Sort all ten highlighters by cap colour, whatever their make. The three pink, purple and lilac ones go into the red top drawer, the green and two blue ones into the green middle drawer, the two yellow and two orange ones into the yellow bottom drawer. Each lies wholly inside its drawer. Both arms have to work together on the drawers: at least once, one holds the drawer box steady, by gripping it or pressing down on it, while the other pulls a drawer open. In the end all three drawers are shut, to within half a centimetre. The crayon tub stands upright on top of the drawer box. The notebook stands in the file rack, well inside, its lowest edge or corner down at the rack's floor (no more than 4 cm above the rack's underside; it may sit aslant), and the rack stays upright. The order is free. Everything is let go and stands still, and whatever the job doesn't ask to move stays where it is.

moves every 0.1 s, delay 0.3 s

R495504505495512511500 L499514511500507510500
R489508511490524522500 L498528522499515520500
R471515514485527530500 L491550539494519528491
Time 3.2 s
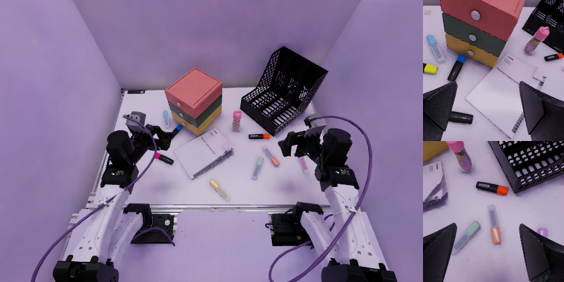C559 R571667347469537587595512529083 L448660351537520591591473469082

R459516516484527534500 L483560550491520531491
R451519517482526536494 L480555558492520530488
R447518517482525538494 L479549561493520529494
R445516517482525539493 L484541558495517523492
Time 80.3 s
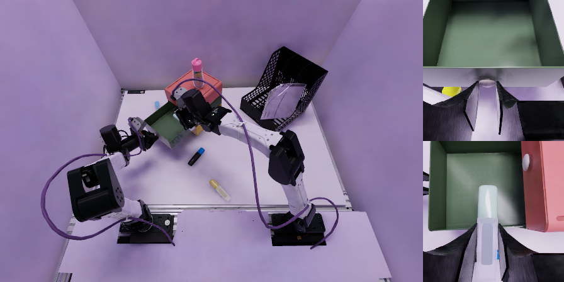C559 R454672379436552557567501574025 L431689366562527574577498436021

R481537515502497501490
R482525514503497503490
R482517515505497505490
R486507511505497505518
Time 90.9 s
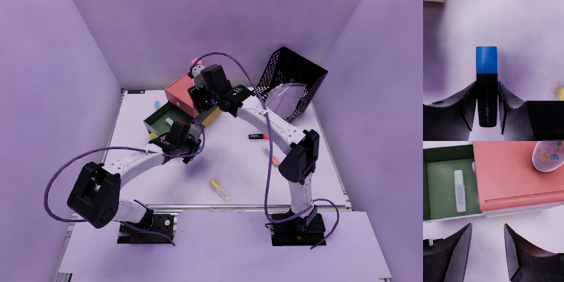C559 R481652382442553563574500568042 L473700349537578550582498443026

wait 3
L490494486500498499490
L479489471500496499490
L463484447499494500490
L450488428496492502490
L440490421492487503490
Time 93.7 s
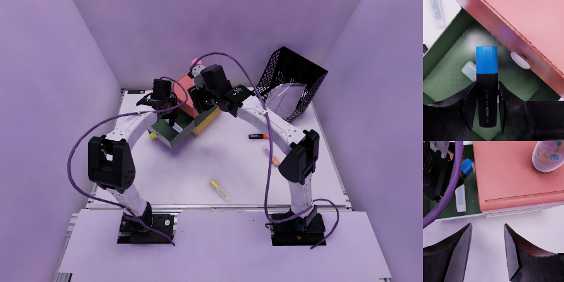C559 R481652382442553563574500568042 L448684389500574567600497504026

L495500490495496501500
L495500490495496501500
L496500490495496501500
L496501492496496500500
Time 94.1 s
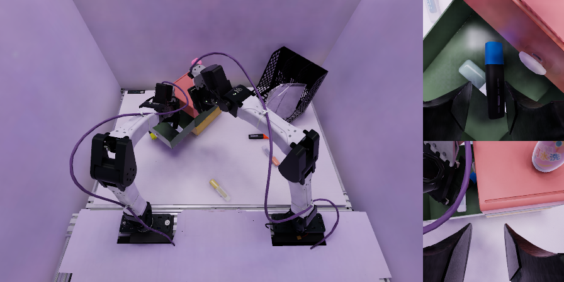C559 R481652382442553563574500568042 L448687388499576565600497504042

L496503492497496500500
L496503493497496500500
L496502494497496500500
L497502494498497501500
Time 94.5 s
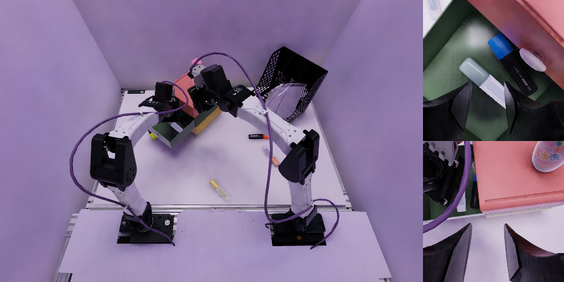C559 R481652382442553563574500568042 L448687388499577564600498504042

L497501496
L498500498
hold
hold
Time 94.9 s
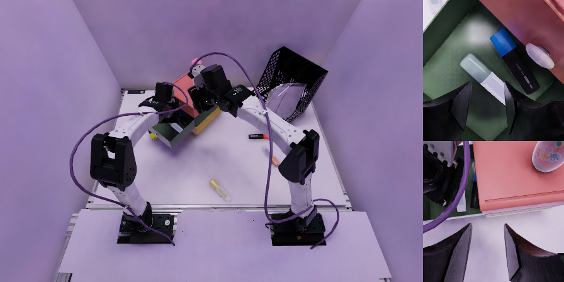C559 R481652382442553563574500568042 L447687386497578562600498507042

hold
hold
L501502499
L501502499
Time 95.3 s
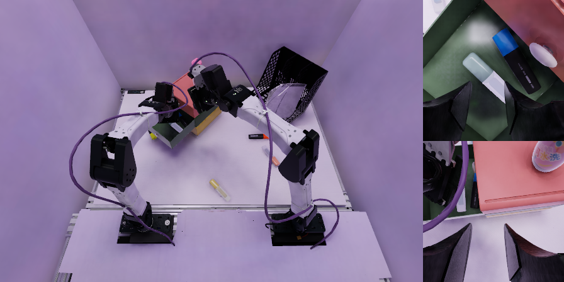C559 R481652382442553563574500568042 L447687386496578563600498508042

L501502499
L501502499
L501502499
L502483496499502500500
L503464492499503500500
L489445489499505500500
L476430490501507499500
L451437491500505500509
L430451493498503501509
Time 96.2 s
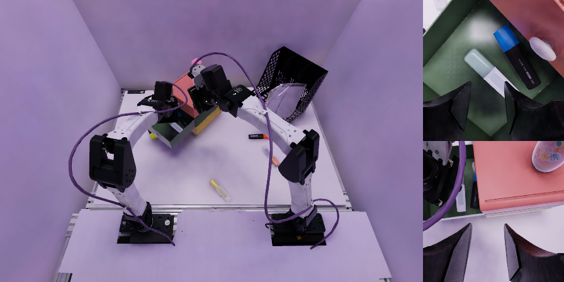C559 R481652382442553563574500568042 L446681385496578562600499507042

L423482513497499501513
L426505532497497501507
L439530553497496500508
L449549565496495499500
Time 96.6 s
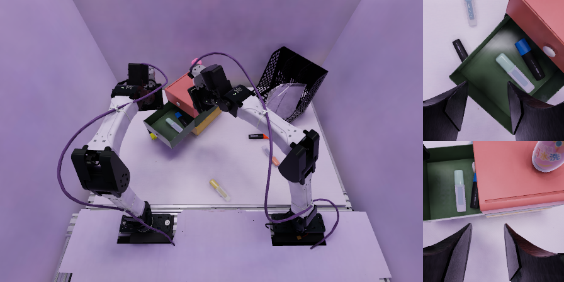C559 R481652382442553563574500567042 L426660385494574567599498511052

L463559571497495499506
L472557575501494499500
L495555573504495499500
L514556569505494499500
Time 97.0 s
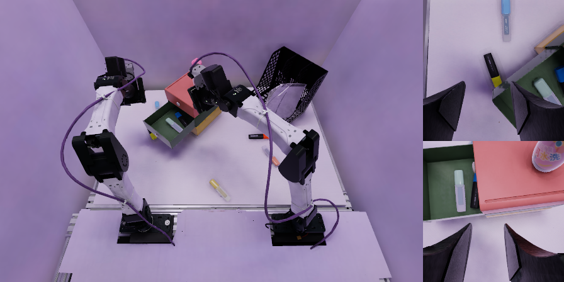C559 R481652382442553563574500567042 L407671400488578562598499521061

L529556559504496499500
L541555555504500499500
L533549539502502499500
L518544525500502499500
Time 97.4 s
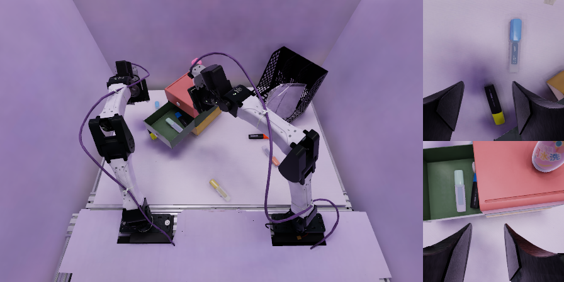C559 R481652382442553563574500567042 L406689418485578560597499526063

L503528514
L496514511
L496506511503499500500
L496504511503499500500
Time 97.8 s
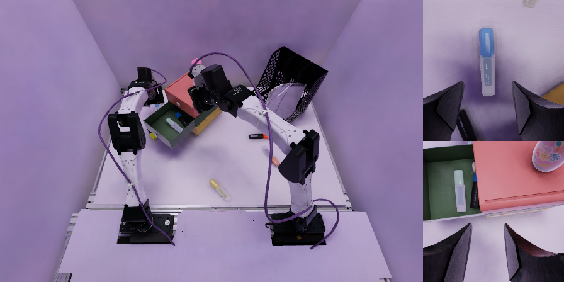C559 R481652382442553563574500567042 L417704425488580559598499522063

L496504510
L496505509
L496506507
L497508503
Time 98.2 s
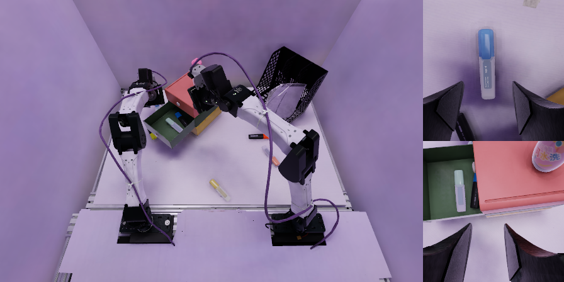C559 R481652382442553563574500567042 L417703426488579560598499522063

L497507500
L498503500
hold
hold
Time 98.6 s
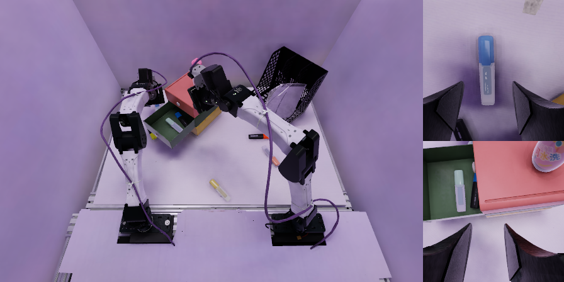C559 R481652382442553563574500567042 L416705428487578561597499522063

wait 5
L500512503
L498525505
L497538507
L496549507
L496547504
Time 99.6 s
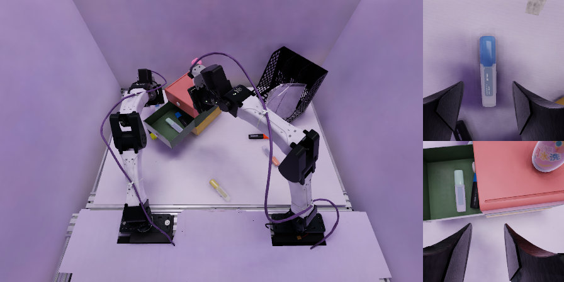C559 R481652382442553563574500567042 L415706429487578562597498523063

L497542502
L499528499
L500500500500500500500
L500500500
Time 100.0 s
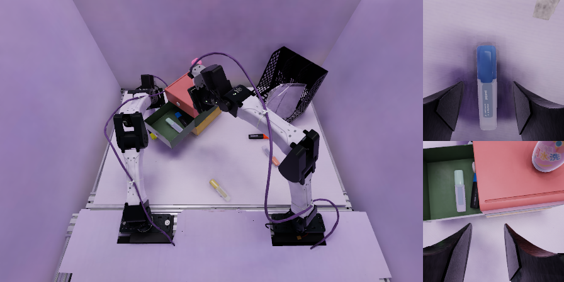C559 R481652382442553563574500567042 L414717432487577562597498523063

L500501498
L500501498
L500501497
L500502497
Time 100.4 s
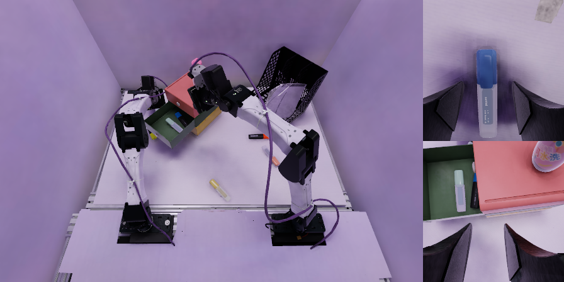C559 R481652382442553563574500567042 L414716433487576563597498523063

L501503496
L501503497
L500505497
L500507497
L500506497499500500460
L501506497499500500460
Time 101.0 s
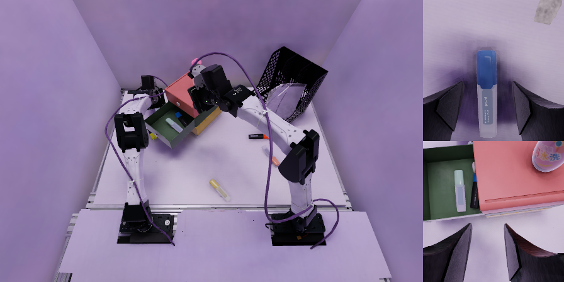C559 R481652382442553563574500567042 L414716433487576563597498523063

L501507497499500500460
L500507497499500500475
L501507497499500500476
L500507497499500500476
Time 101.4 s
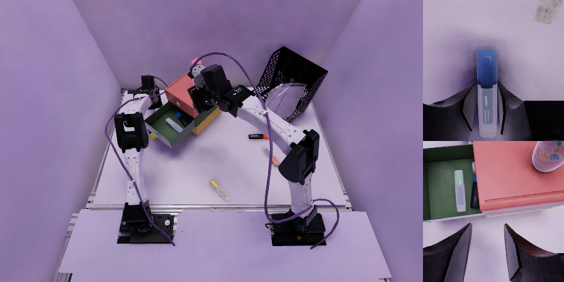C559 R481652382442553563574500567042 L414716433487576563597498523025

L502490492498500500476
L503472487497500500490
L504455482496500499490
L505439478495500499490
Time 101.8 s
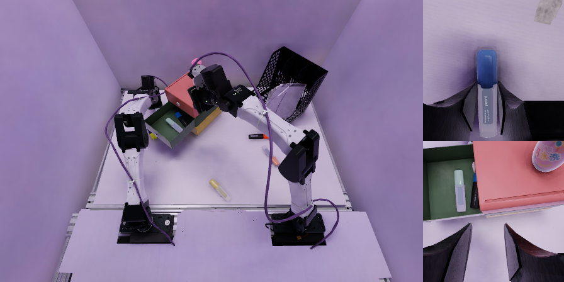C559 R481652382442553563574500567042 L414716433487576563597498523025

L504440484
L504444494
L503455498504500500490
L503466499504500500490
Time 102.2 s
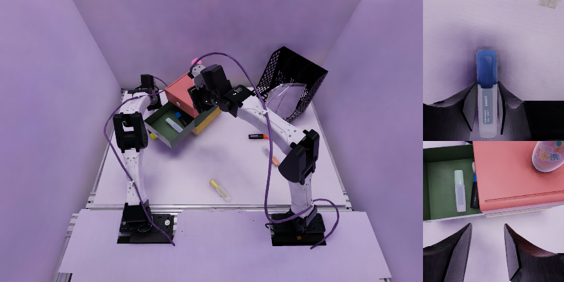C559 R481652382442553563574500567042 L415711428487581557597499524025

L503470500504500500490
L503469502505500500490
L503470502505500500490
L502475503504500500490
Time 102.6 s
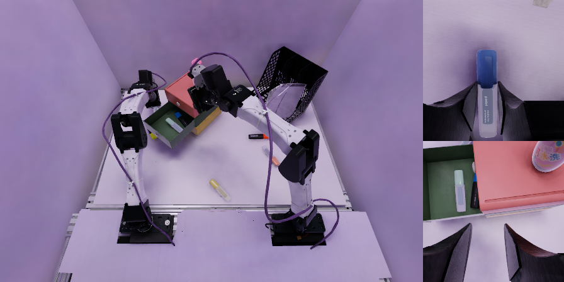C559 R481652382442553563574500567042 L415708427487581557597499524025

L502484503503501500490
L502496502
L502506499
L501509499
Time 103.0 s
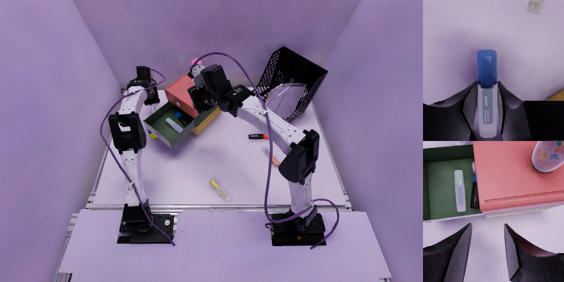C559 R481652382442553563574500567042 L415699428487578561597498524025

L501509499
L500508499
L501508499
L500508499
L501508499
L500508499
L500508499
L491494489499501501490
L482482479499503501490
L469461463499501501490
L456430457504499501490
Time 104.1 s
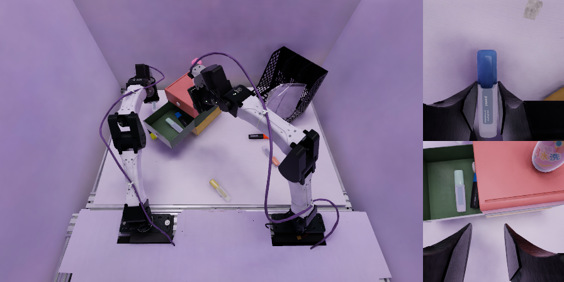C559 R481652382442553563574500567042 L415699427487578561597498524025

L461408447508495502490
L473405438509493502490
L499420428506493502490
L516437425503492501490
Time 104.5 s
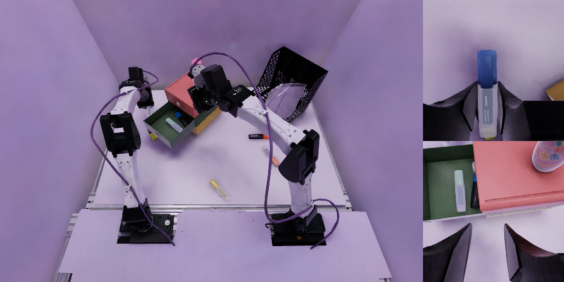C559 R481652382442553563574500567042 L404688412485580558596499527025

L530454425501490501490
L539463427501487500490
L556482450504488499490
L567497471508489499490
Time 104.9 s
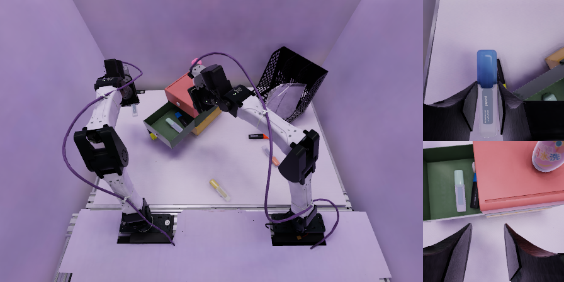C559 R481652382442553563574500567042 L408666390480577561595499532025

L570523497507494498490
L568541515507497498490
L540550522506498499490
L517555523504498500490
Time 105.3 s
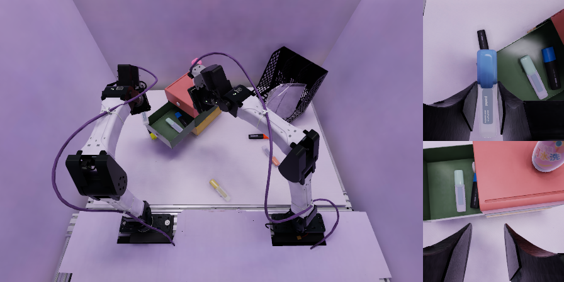C559 R481652382442553563574500567042 L429664379480575563594498533025

L499551516502497501490
L492542511500496501490
L491525507501496501518
L491513504501496501518
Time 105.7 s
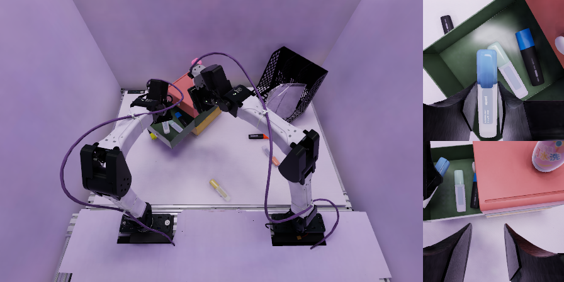C559 R481652382442553563574500567042 L441684381482577561595498530025

L492498502501496501518
L494489500501496501500
L494489500501496501500
L494488501501496501500
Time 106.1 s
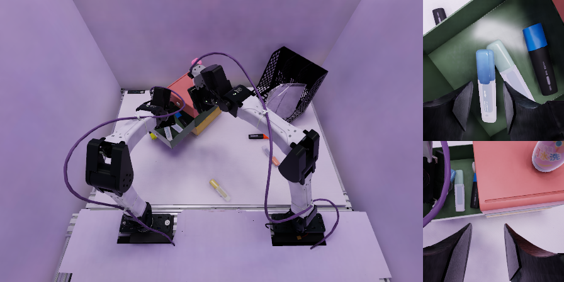C559 R481652382442553563574500567042 L440688381482578560595499530042

L494488503502497501500
L494489504503497501500
L494490504503496501500
L494490504503496501500
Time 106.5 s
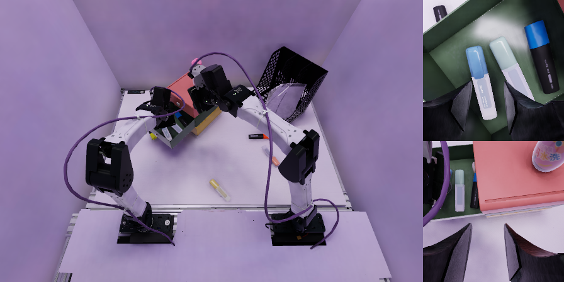C559 R481652382442553563574500567042 L440688380482579559595499530042

L495490504503497500500
L496492503502498500500
L497496501
L498497500
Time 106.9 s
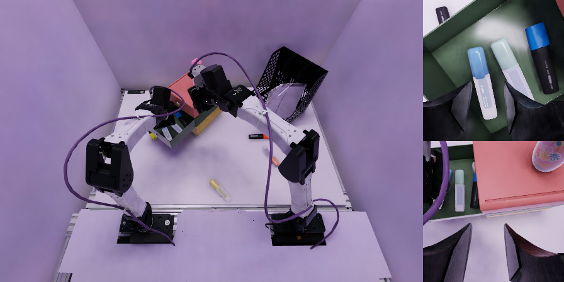C559 R481652382442553563574500567042 L439686381480578560595500532042

L499498499
hold
hold
hold
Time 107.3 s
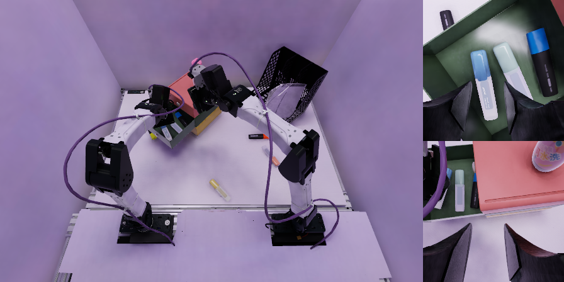C559 R481652382442553563574500567042 L439686381479577560594500533042

hold
hold
hold
hold
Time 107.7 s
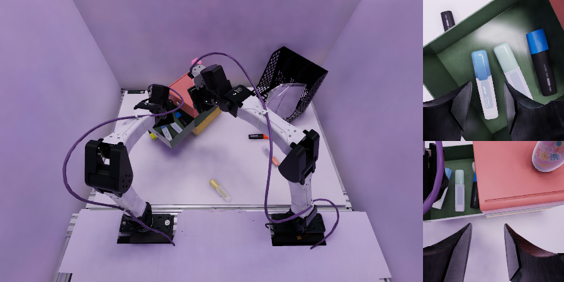C559 R481652382442553563574500567042 L438685381480577560594499533042

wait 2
L506485496499505500500
L511469492497511499500
L503450488507525499500
L493437485518538498500
L470447473525545500509
L455459469530547502509
L463482475531549504510
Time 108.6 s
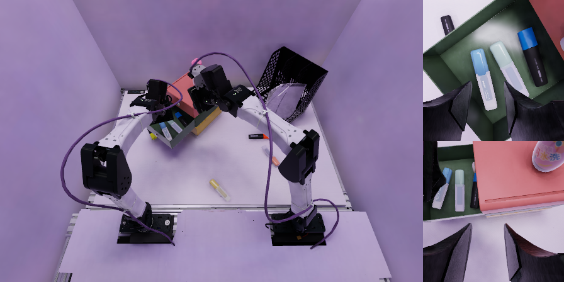C559 R481652382442553563574500567042 L438673379490574566598496520042

L478497482532551505500
L505515492532554504500
L522524496534555503500
L535540499531551501500
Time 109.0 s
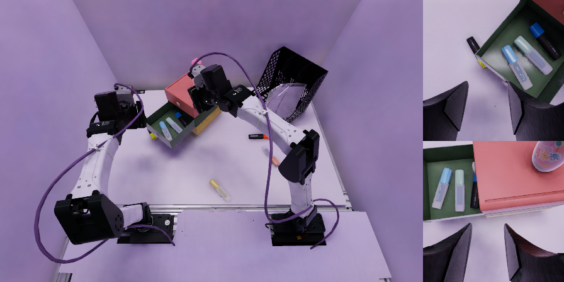C559 R481652382442553563574500567042 L416664366515551585599495486054

L539550502529546499500
L536551512520532498500
L532545520513520497500
L534523531508510498500
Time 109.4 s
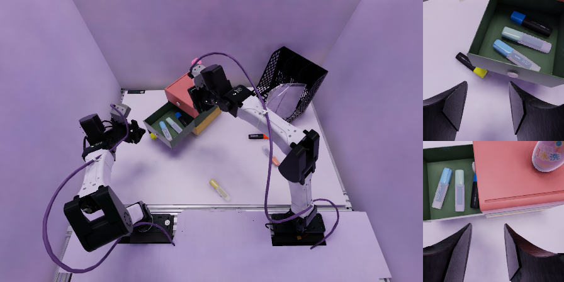C559 R481652382442553563574500567042 L421680365549533581586498449054

L540510538504504498500
L546504542501502497500
L546501547500501498500
L544498551
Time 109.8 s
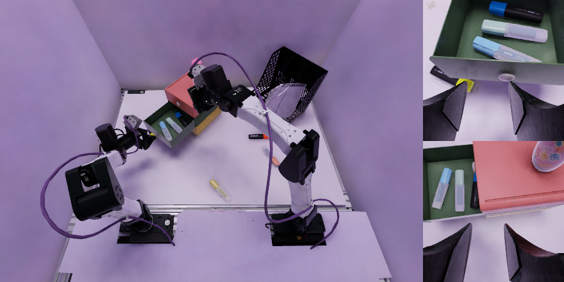C559 R481652382442553563574500567042 L431690372557529577580498440054

L545499551500501499500
L545498548501501499500
L546498547501503499500
L539499535502504499500
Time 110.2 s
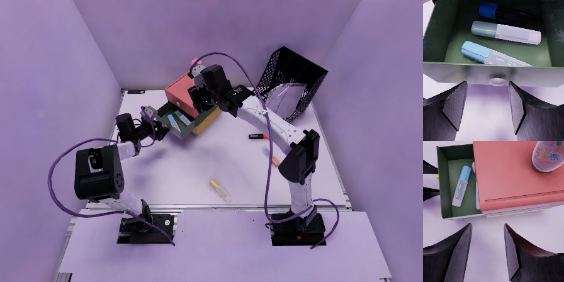C559 R481652382442553563574500567042 L444690386559530575579497439054

L533500526502505499500
L521502513501504499500
L515503506501504499500
L512504502501503499500
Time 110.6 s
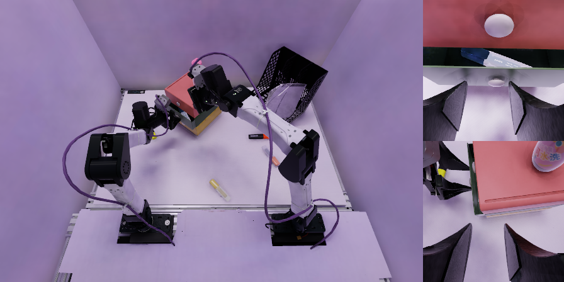C559 R481652382442553563574500567042 L453689397560529574578498437054

L511505501500503499500
L511505501500503499500
L511505501500503499500
L510504501501503499500
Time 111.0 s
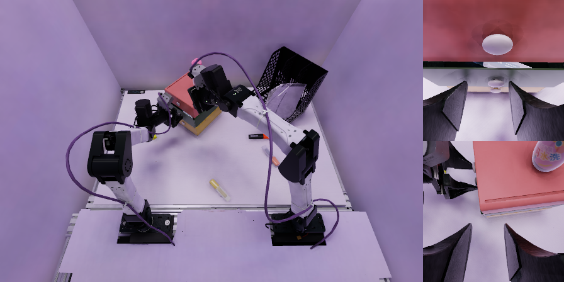C559 R481652382442553563574500567042 L454689398561529574578498437054

L508502501
L504500501
L502498501
L501498500
L501498500
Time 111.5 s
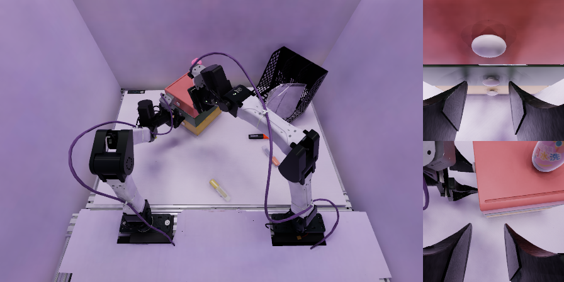C559 R481652382442553563574500567042 L456690398562529573577498436054

hold
hold
hold
hold
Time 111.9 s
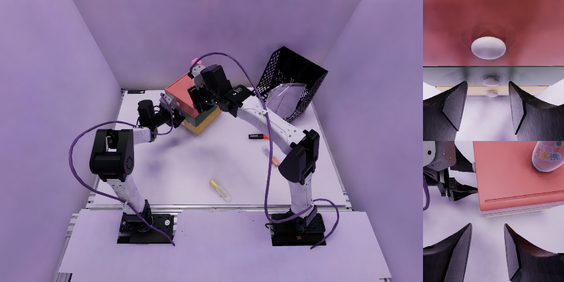C559 R481652382442553563574500567042 L456690398562528573577498436054

hold
L485500489499497500500
L471500479497493500500
L452505477491478501500
L435507479484463501500
L433508486480454502505
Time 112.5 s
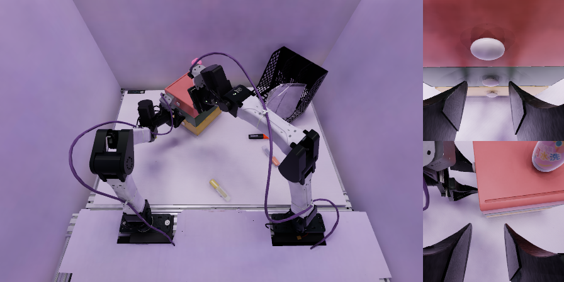C559 R481652382442553563574500567042 L456690397563528573576497435054

L436516488476450501505
L438526485472450500505
L440529483471450500500
L441522484472451500500
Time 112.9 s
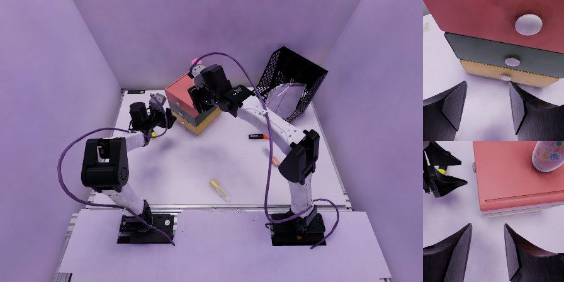C559 R481652382442553563574500567042 L442687394538535585592493462059

L444516484475451501500
L447516482475453501500
L450523479473454501500
L455533478471460502500
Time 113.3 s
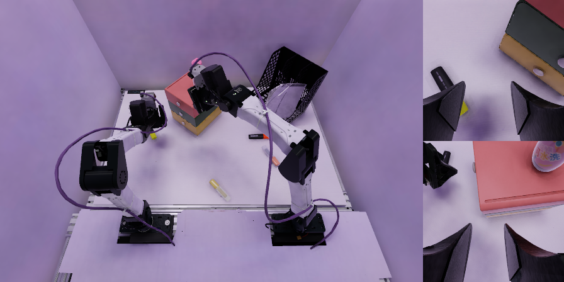C559 R481652382442553563574500567042 L428691393504554584599487504060

L460538476470466502500
L470543477475478503500
L478544478481488503500
L484534479486493503500
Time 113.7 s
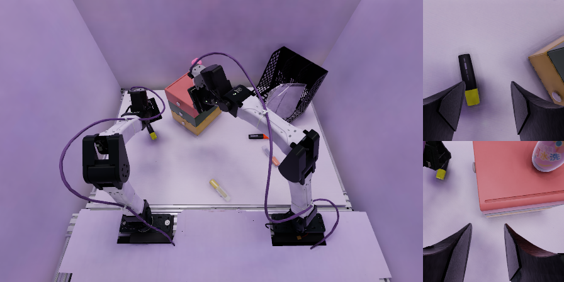C559 R481652382442553563574500567042 L418694395478569569591489540060

L485521482490495504500
L485513483493495504500
L485509484494495504500
L485509484494495504500
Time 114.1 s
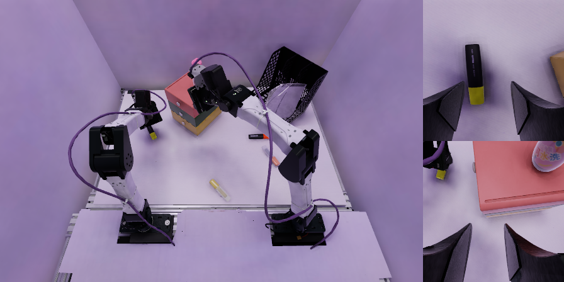C559 R481652382442553563574500567042 L417702393475576560589493545060

L485509484494495504500
L486509484494495503500
L490509486495496503500
L495507489496498502500
